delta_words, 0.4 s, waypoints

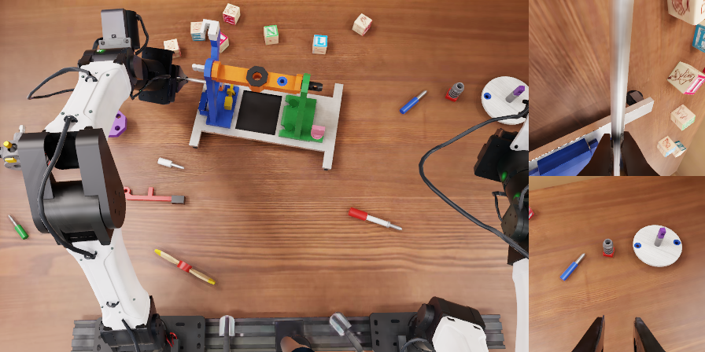R 374 652 266, 22 62 75, 96 0 -28, 19. L -179 814 466, 39 82 42, 16 -51 85, 6. Camera 886, -1 95 30, 100 1 0

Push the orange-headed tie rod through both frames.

R right 0 close 1 L right 19 down 1 near 4 cw 1 tipright 1 close 6
